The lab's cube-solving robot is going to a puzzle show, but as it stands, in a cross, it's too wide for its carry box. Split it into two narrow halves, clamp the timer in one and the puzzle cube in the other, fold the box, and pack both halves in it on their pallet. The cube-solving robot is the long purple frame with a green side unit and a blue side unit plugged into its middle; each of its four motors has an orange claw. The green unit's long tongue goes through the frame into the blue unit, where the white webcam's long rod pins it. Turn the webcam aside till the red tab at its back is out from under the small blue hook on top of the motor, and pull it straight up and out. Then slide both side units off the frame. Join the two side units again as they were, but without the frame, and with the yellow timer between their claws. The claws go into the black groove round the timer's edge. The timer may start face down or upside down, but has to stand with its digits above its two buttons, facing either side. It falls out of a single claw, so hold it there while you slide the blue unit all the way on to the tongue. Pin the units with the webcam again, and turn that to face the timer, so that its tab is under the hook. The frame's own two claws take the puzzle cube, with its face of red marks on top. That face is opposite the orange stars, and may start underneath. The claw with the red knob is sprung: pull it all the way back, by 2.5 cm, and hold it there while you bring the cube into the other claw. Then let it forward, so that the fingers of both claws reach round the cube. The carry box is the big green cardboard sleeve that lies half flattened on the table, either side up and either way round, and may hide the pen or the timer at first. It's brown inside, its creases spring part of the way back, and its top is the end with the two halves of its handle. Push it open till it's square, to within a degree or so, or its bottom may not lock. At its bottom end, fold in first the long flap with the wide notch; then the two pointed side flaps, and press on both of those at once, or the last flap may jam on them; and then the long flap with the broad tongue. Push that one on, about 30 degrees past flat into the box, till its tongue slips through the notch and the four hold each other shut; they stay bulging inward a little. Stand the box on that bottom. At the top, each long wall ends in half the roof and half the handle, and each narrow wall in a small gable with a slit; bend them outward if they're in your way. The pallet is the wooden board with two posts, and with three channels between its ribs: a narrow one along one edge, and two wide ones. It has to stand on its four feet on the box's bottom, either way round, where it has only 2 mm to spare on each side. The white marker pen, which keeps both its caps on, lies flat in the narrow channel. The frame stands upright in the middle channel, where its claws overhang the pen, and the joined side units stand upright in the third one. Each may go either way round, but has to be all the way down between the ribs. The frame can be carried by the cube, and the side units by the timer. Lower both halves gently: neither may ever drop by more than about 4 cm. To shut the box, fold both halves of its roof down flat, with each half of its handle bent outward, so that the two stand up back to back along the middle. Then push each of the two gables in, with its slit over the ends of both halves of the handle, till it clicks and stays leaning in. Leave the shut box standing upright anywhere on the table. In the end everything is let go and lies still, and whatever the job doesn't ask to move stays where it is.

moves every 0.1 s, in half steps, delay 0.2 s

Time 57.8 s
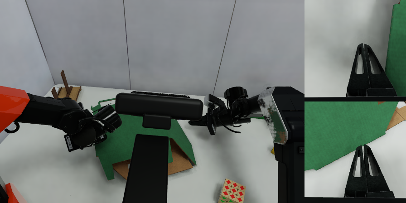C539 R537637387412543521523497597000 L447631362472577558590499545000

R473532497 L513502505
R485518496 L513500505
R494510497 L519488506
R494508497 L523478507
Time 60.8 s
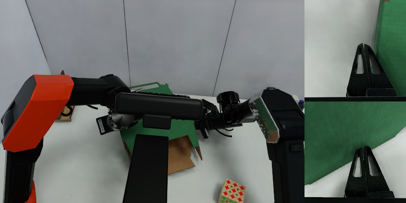C539 R533643388412543521522498597000 L469621369470576558589501545000

R489510491 L506504499
R489510491 L506502499
R489508491 L504502500
R489508491 L504502500
R489510491 L504502500
R489510491 L504502500
R489510491 L504502500
R489510491 L506502499
R489508491 L506502499
R489508491
R493506493
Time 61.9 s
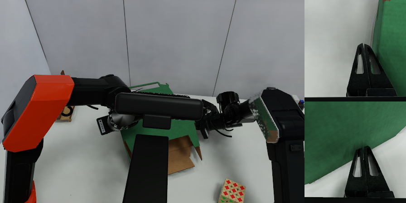C539 R533643388412543521522498598000 L470621369471576558589501545000

R497504494
R498504496
R498504496
R498504496
R498504496
R498504496
R498504496
R498502496
hold
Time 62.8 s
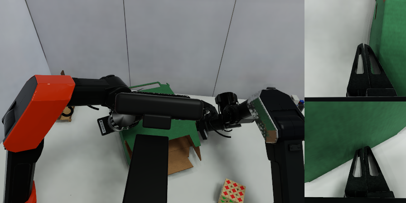C539 R532644387412543519521499598000 L470622369471576558590500545000

hold
hold
hold
R528464497 L490470497498504500500
R553430492 L479440496498506500500
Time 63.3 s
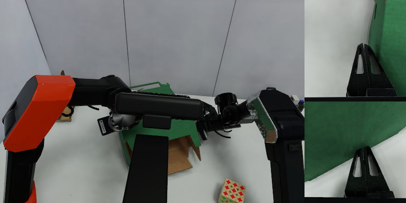C539 R532644387412543519521499598000 L470622369471576558590500544000

R564412500502514500500 L486446500500508500500
R563410509506526497500 L497466504502510498500
R551426502505524495500 L501486506498510500500
R541428493503526496507 L507490509496518500500
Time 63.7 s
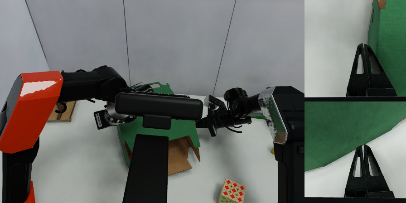C539 R539635384412544520524503597000 L470615368474577558592501539000

R537424490501532494507 L514488512494526501500
R529432490505526495507 L511486511498522498500
R512430482505526495540 L509488511498520498540
R503430477502532496540 L509490509496526498540
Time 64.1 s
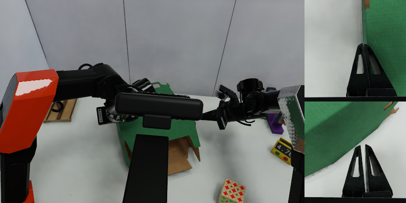C539 R545623382418547533540504592004 L473614370482579558597504525000

R495438474503524496540 L505492507496522500529
R480438468508522497540 L505492507496520500539
R471450461504528498540 L509494507496524500531
R467460458504524498529 L507494507496522500519
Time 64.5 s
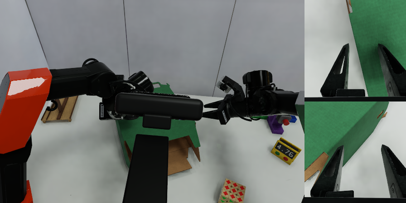C539 R544612378427549547556504583057 L476613371492581558600504508044

R462464454506522497513 L505492507496522500500
R460478452504526498500 L507492507496524500500
R456484451502524500500 L507492507496522500500
R456490451502524500500 L509492507496522500500
